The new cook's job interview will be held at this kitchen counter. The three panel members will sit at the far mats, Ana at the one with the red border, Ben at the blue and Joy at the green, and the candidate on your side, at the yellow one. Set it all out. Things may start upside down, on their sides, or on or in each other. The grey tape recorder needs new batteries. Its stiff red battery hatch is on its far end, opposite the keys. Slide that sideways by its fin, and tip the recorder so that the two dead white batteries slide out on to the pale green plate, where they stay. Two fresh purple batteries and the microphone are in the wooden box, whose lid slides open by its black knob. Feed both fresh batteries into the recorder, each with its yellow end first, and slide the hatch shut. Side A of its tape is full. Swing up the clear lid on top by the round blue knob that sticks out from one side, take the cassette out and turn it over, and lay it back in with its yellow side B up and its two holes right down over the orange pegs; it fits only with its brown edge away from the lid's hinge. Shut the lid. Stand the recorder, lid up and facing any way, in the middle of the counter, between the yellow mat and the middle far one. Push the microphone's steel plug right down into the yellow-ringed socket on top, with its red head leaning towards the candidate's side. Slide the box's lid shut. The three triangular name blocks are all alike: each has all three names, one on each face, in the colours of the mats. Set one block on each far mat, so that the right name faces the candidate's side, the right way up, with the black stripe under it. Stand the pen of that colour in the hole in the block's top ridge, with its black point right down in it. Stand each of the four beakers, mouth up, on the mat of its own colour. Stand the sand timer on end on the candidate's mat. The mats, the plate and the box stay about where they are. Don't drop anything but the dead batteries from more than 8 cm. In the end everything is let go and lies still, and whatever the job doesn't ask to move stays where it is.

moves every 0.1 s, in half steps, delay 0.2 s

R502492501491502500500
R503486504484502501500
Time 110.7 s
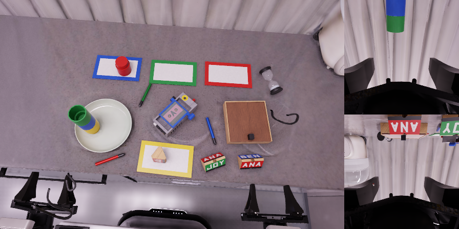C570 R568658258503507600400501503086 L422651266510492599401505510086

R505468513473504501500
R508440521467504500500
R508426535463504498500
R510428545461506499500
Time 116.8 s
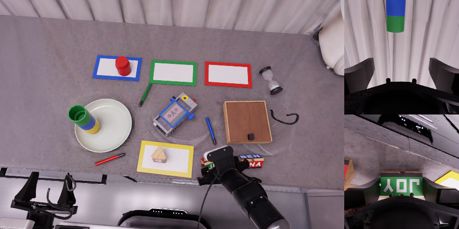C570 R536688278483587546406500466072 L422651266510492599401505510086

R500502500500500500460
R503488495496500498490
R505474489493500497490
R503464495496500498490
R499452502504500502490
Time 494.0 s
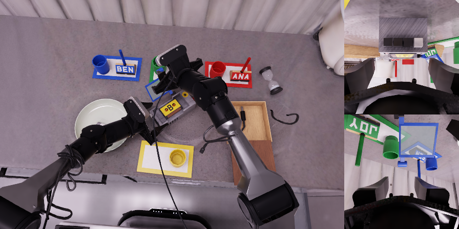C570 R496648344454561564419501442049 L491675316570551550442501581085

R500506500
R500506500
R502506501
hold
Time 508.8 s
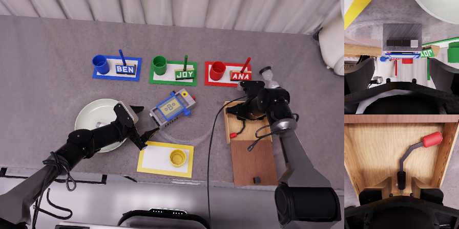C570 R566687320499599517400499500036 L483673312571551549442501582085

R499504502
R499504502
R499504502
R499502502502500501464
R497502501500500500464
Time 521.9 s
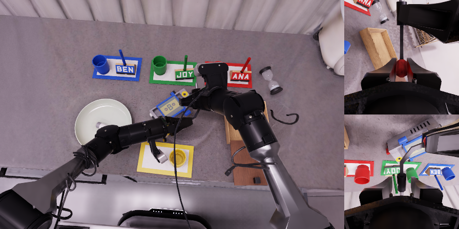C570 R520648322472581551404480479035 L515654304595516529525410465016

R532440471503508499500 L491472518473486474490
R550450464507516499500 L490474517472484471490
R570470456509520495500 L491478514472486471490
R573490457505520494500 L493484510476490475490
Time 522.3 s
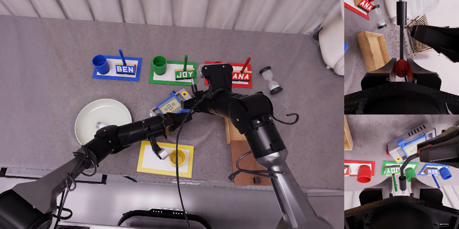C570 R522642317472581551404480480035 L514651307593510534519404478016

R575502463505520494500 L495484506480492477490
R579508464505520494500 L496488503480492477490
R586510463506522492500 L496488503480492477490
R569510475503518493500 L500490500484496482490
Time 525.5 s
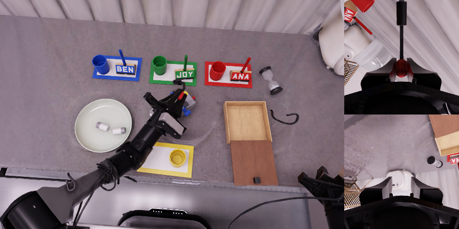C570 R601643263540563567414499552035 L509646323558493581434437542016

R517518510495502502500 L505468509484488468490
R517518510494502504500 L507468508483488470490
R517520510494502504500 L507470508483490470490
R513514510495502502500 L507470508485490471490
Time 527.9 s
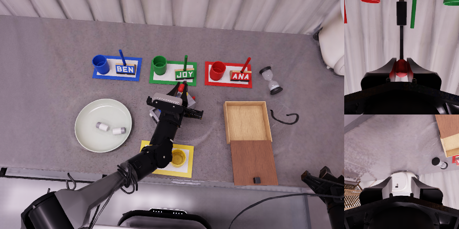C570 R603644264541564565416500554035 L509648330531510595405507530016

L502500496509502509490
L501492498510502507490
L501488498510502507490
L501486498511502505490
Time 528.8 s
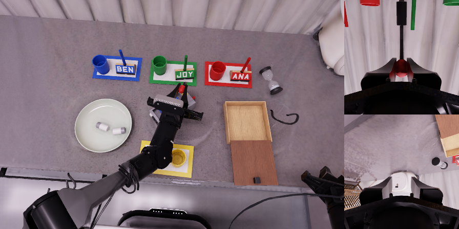C570 R603644264541564565416500554035 L510649330532509594405503532016

L498496499
L498496499
L498496499
L498494499
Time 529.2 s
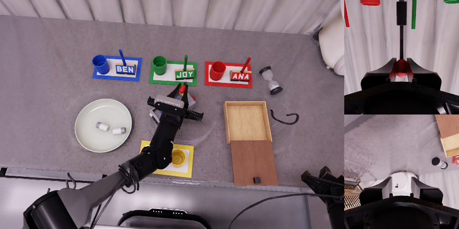C570 R603644264541564565416500554035 L510649330532508594405501532016

L498494499
L497494501
L500496500
L500498500
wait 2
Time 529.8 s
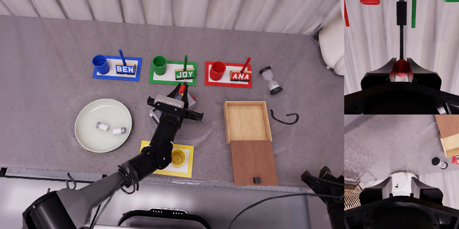C570 R603644264541564565416500554035 L510648330532508594405501532016

L500502500
L500506500501500498490
L500510500
L500512500
L502516501
L502520501
L504524502
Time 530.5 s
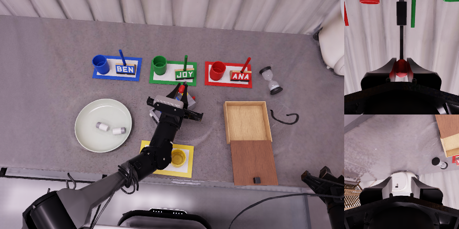C570 R603644264541564565416500554035 L509648330532507594405501532016

L504526502
L504528502
L502526501
L502528501
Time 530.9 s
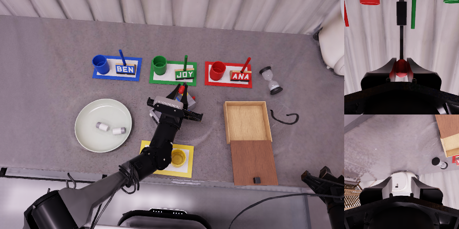C570 R603644264541564565416500554035 L509649330532507594405501532016

L504530502
L504532502
L502532501
L502528501500500500490
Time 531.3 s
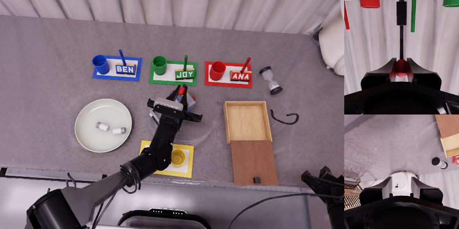C570 R603644264541564565416500554035 L509652330532507594405501532016

L502530501
L502534501
L503532499
L502524501
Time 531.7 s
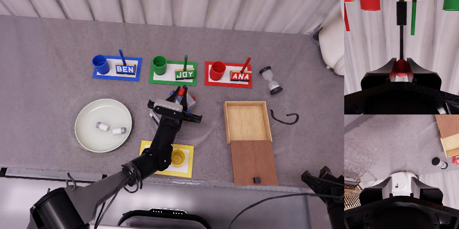C570 R603644264541564565416500554035 L509654330532506594405502532016

L502520501
L503516499
L501514498
L503514499
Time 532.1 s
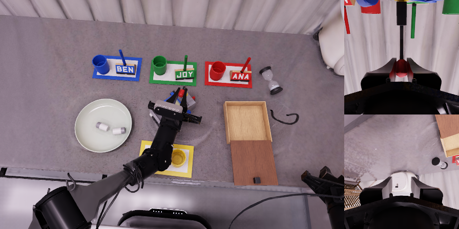C570 R603644264541564565416500554035 L510656330532507594405502532016

L503514499
L500512500
L500510500
L500510500
L500508500
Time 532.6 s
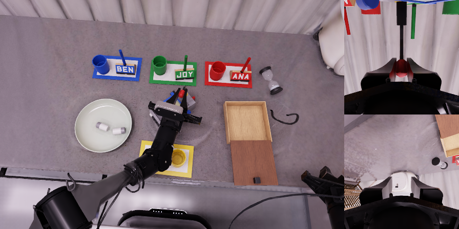C570 R603644264541564565416500554035 L510656330532506595405502532016

L500508500
L500508500
L500508500
L500508500
L500506500
L500506500
L500506500
L500506500
L500506500
L500506500
L500506500
L500506500
L500504500
L500504500
L500504500
L500504500499500502525
L500504500499500502525
L500502500499500502519
L499480502
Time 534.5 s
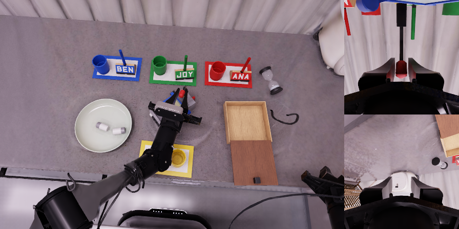C570 R603644264541564565416500554035 L510658329532507594405501532029

L499468502504498495500
L499468502506498496500
L499470502506500496500
L500474500504500495500
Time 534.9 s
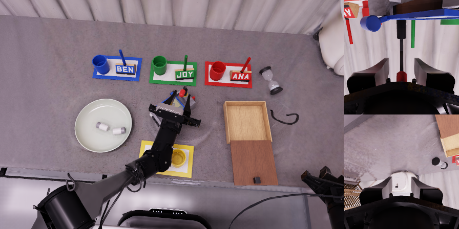C570 R603644264541564565416500554035 L510661329532510594405500532039

L500484500
L502490501
L500496500
L496496494
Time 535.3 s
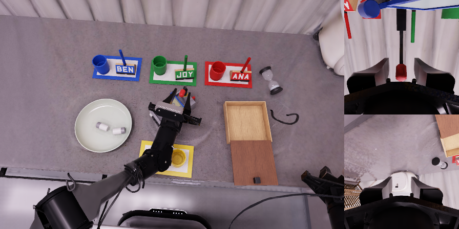C570 R603644264541564565416500554035 L510658329532508594405501532039

L492494489
L486496478502498501500
L482504467
L484512455497498501500
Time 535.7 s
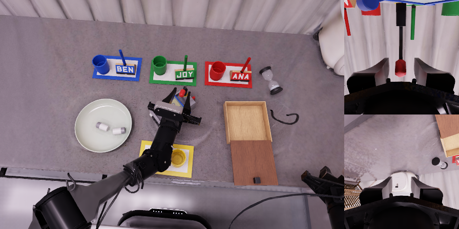C570 R603644264541564565416500554035 L509656329532507594405502532039

L484516446496500500500
L475524440487506498500
L467532438480510500500
L447532448479510499500
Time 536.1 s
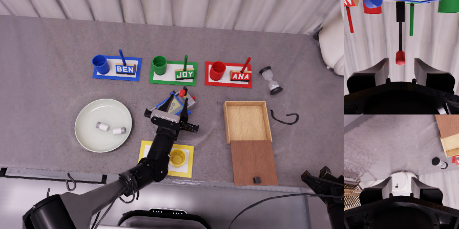C570 R603644264541564565416500554035 L507655322532507594405501532039

L436532454478512500500
L431532463479510501500
L425532471479506503500
L422532474479504503500
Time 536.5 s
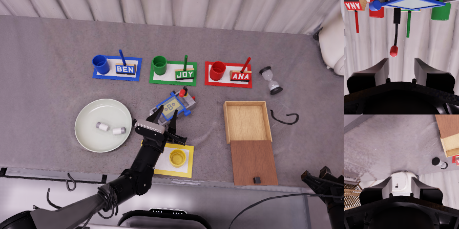C570 R603644264541564565416500554035 L498655313537513592407507536039

L417536474478504505500
L444538482482504505500
L445540485482502505500
L437542483480500506500
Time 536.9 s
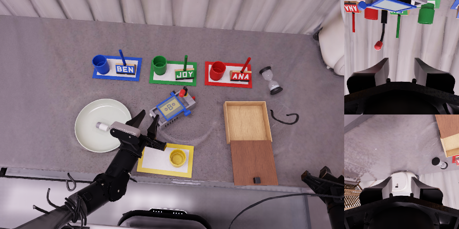C570 R603644264541564565416500554035 L484654309539519590408511537039

L421544480477500507500
L442544486480500506500
L443546484480498506500
L435546483477494507500
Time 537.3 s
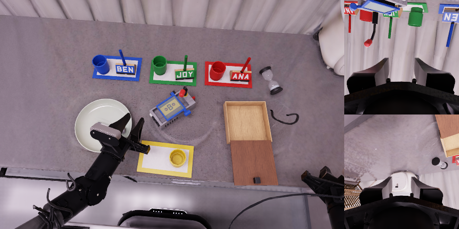C570 R603644264541564565416500554035 L473653306539523589408514537039

L421546480474492508500
L440548487477494507500
R493508497495496502500 L441548485477494507500
R486516493489494504500 L433548484473490505500
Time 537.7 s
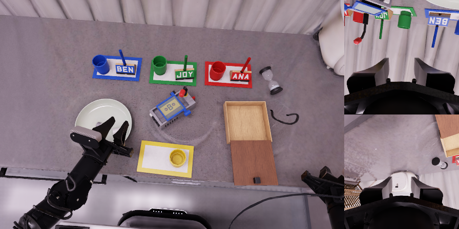C570 R603644264541564565416500554035 L462652303537528589407516534039

R478522490486492507500 L419546479471486506500
R482520491487494505500 L441548485473490505500
R473522492484490506500 L442548483473488505500
R466526493481486507500 L433548482471486502500
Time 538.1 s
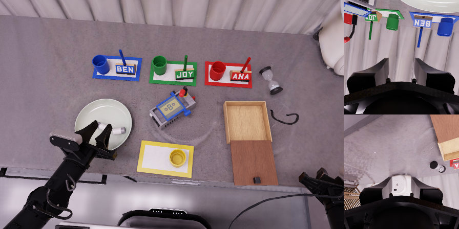C570 R601646263538567563415500552035 L451651300532533589405517528039

R458532491476484509500 L423546477470484503500
R469528492480490508500 L448548484472488502500
R469530492480488508500 L448546484472486502500
R464532492479486508500 L439542484471484500500
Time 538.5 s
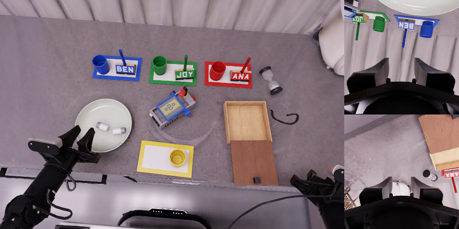C570 R596649263532573560411502545035 L439650296525538589403517520039

R455536492476482509500 L425536480470478499500
R464530492479486508500 L448534489472484498500
R465530490479488508500 L448530489473482496500
R462532491476486509500 L437530488473478496500
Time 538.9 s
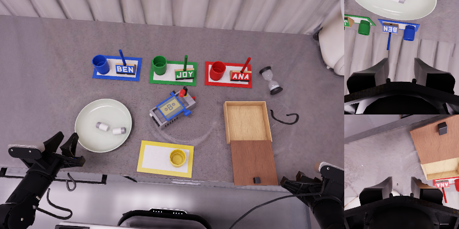C570 R590653262524580556407502537035 L428650292515544588402515510039

R456536490473484510500 L425526485473472496500
R464532487477486507500 L441530490476478495500
R462536486477484507500 L441528490473478496500
R459538485472482507500 L435528487473474496500
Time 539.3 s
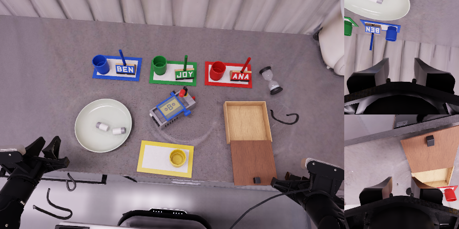C570 R585656263517585550404502529035 L416648288503549587401512497039

R452544484470480508500 L428524484473470496500
R450548485467478509500 L426524483473468496500
R454546485468480507500 L432524485474472494500
R459542483471482506500 L441526490475476492500
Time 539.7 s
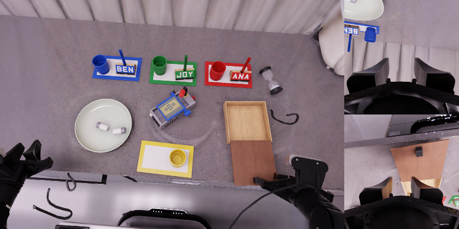C570 R578660263509590542402501518035 L404646284487553584402506481039

R467534480473486505500 L458530496477482492500
R475532479476488504500 L467532500477486492500
R479532479477490502500 L471534504480486491500
R481530480479490503500 L475534506481488489500
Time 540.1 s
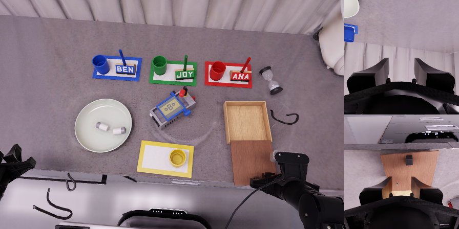C570 R572665264504594533400501508035 L395643280474556579405502468039

R484528477479492503500 L479536508481490489500
R486526478481492502500 L480538508482492487500
R487520476483492503500 L485540513482494487500
R489522477481492502500 L484542515484494488500
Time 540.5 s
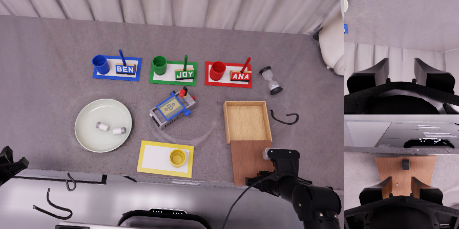C570 R570669265502596527400501505035 L391641278468557576408500462039

R490524475481494502500 L486542516482494487500
R491524476481494502500 L485542517482494487500
R492518474484494501500 L490544517483496485500
R494514475486496502500 L493546519484498486500
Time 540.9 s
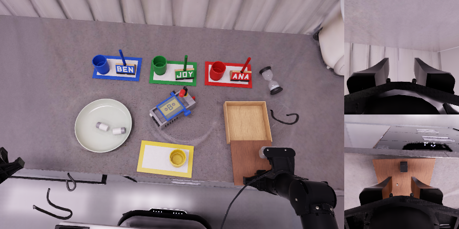C570 R569671265501597524400500502035 L389640277466557575409498459039

R495510473488496501500 L498548519484498486500
R495510473488496501500 L500548520484500486500
R495508473488498501500 L500548520485500484500
R495508473488498501500 L501548521485500484500
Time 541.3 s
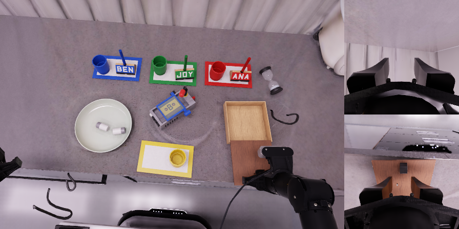C570 R569672265501598522400500501035 L387640277464557574410498457039

R494508475488498501500 L500542518486500487500
R496506480491498500500 L501532512489500490500
R497506488 L502520505493500492500
R499504493 L502510501495500496500
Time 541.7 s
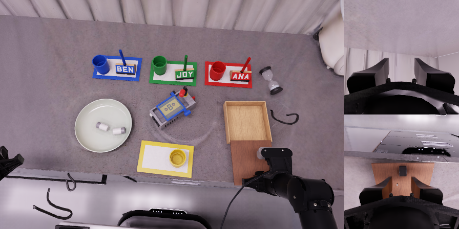C570 R569672263500598519400500501035 L387644279466562571410499457039

R500504496 L502504501
R500502496
hold
hold
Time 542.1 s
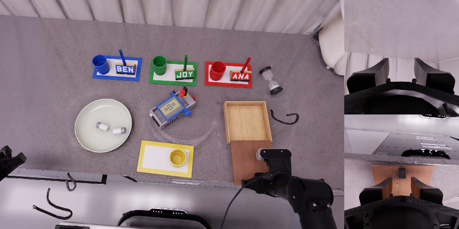C570 R568673262500598517400500500035 L387646279468564569409501458039

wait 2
R499512506504500502500
R498522514506500501500
R499530517506500501500
R500534520506502501500
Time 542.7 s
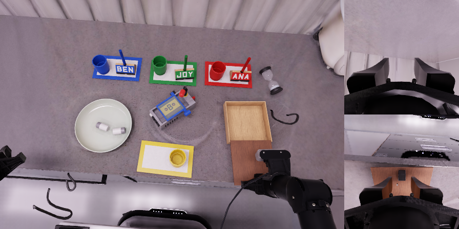C570 R568674262500599517400500500035 L387646279468564569410501457039

R500534513502502501500
R500534509497502501500
R498522508
R498512508
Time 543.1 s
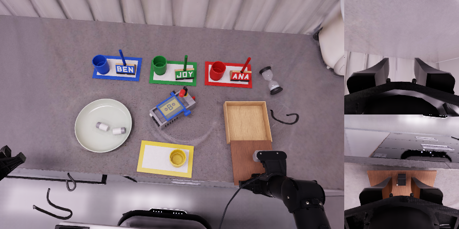C570 R568679262500598518400500500035 L387646279468564569410501457039

R498506508
R500504509
R500504509
R499502506
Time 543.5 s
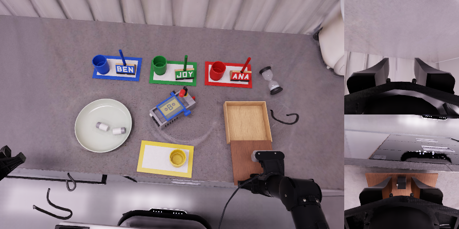C570 R568681263500599516400500500035 L387646279468564569410500457039

R500500504502502501464
R499500502502502501464
R500500500500500500479
R500500500500500500484
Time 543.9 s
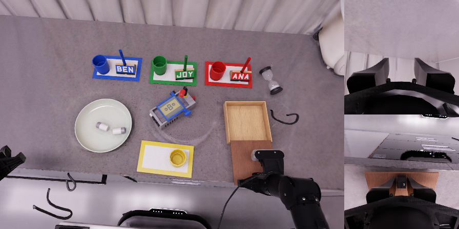C570 R568681263500599517400500500018 L387646279468564569410500457039

R500500500500500500484
R500500500500500500484
R500496522503500499490
R500494542504500500490
R500492560
R501492569
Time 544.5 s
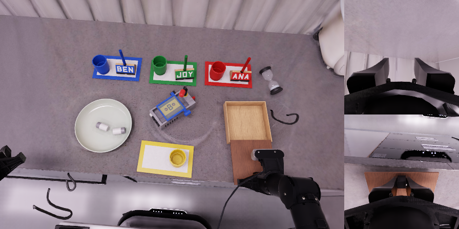C570 R568681265500598517400500500016 L387646279468564569410500457039

R501492573
R501492573
R501490572
R500490571
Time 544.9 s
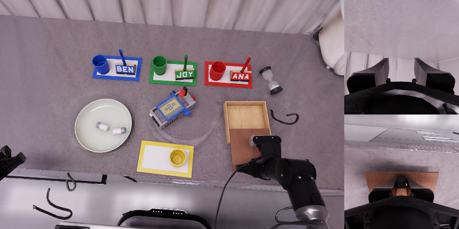C570 R568681275500598518400500500016 L387646279468564569410500457039

R501490569
R500490564
R502490543
R500490533
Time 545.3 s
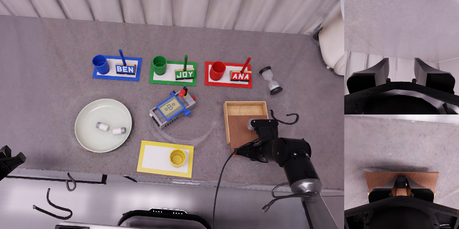C570 R568681287499598518400499500016 L387646279468564569410500457039

R501490527
R501490525
R501492521
R501492516
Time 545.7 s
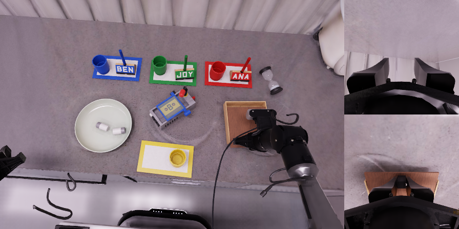C570 R568681294499598519400499500016 L387646279468564569410500457039

R500492513
R501494512
R501496512
R501496512
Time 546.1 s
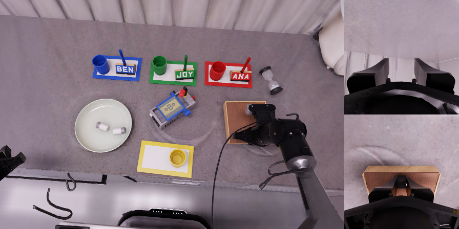C570 R568681298499598519400499500016 L387646279468564569410500457039

R501496512
R502496510
R503496508
R501496507
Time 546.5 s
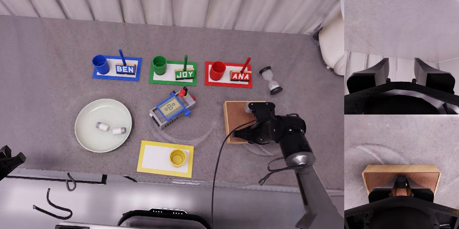C570 R568681299499599517400499500016 L387646279468564569410500457039

R501496507
R501496507
R503496508
R503496508
R501496507
R501496507
R501496507
R502496505
R502496505
R504496506503500499522
R502496505503500499522
R502494505503500499517
R507492503
R509492504
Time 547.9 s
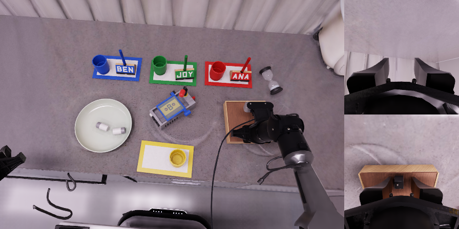C570 R567681299498599517400498501035 L387646279468564569410500457039

R507492503
R507492503
R506476492498500499500
R505460480494500499500
R501432489500490500500
R496410505510480502500
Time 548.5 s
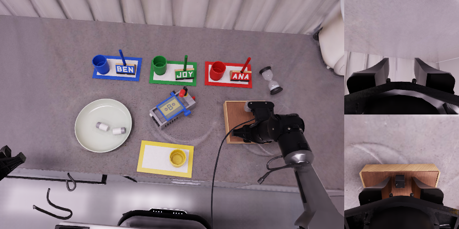C570 R568681299499599516400499501036 L387646279468564569410500457039

R510412529518478504500
R525424545520480505500
R534438554520484505500
R523458540514488504500
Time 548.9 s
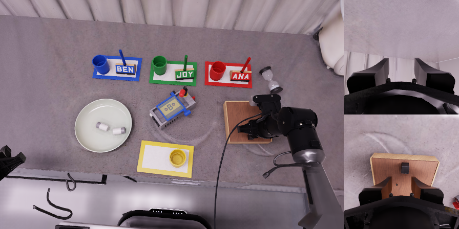C570 R570672303498598521400499493036 L387646279468564569410500457039

R525470541511490505500
R528472549513490506500
R536468559515488505500
R523470544514490504500
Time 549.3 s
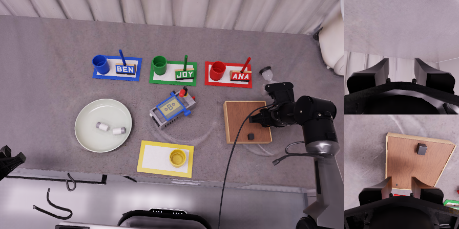C570 R578668312496596527401499487036 L387646279468564569410500457039

R525470545515488505506
R526468552518488504506
R534466563522486504500
R522464548518490504500
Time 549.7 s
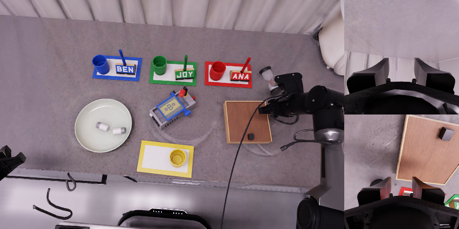C570 R585668321494595532402499482040 L387646279468564569410500457039

R521466550520490505510
R523466559522490504510
R527466564524488505505
R518462551522490504500
